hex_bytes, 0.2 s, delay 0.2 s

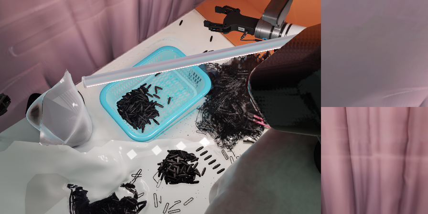R 161 642 611, -81 26 53, 55 2 83, 62. L -359 526 255, -30 63 71, 88 -11 47, 56. Camera 789, 0 90 43, 100 0 0

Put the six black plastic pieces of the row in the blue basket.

80080080080080080000072F8E57557E371A6D93D4
